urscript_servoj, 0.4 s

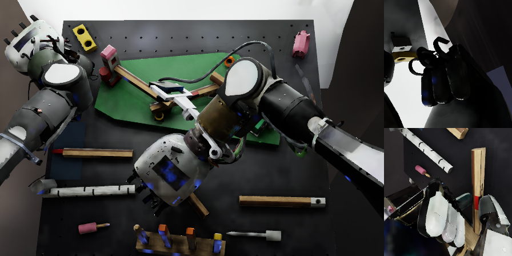R joints -18 -97 99 -116 79 -12, 391 15 32, -26 -20 -94, 59 -81 1, 11, tips 41 88 64, 42 51 69, 23 74 2, 36 73 -13, 47 71 -29. L joints 24 -90 107 66 57 -54, 629 207 29, 50 -41 -76, 57 82 -7, 32, tips 35 -101 77, 32 -41 79, 25 -73 17, 41 -70 5, 56 -67 -8. Camera 153 -24 854, 38 1 -93, -4 -100 -3
servoj([-0.3101, -1.7012, 1.7302, -2.0203, 1.3797, -0.2125]) # right
rq_move(225) # right
set_thumb([0.041, 0.088, 0.064]) # right
set_index([0.042, 0.051, 0.069]) # right
set_middle([0.023, 0.074, 0.002]) # right
set_ring([0.036, 0.073, -0.013]) # right
set_little([0.047, 0.071, -0.029]) # right
servoj([0.4198, -1.5623, 1.8597, 1.1540, 0.9944, -0.9374]) # left
rq_move(169) # left
set_thumb([0.035, -0.101, 0.077]) # left
set_index([0.032, -0.041, 0.079]) # left
set_middle([0.025, -0.073, 0.017]) # left
set_ring([0.041, -0.070, 0.005]) # left
set_little([0.056, -0.067, -0.008]) # left

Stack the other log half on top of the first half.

servoj([-0.3330, -1.5022, 1.4896, -1.8715, 1.0494, -0.2061]) # right
rq_move(255) # right
set_thumb([0.041, 0.089, 0.064]) # right
rq_move(152) # left
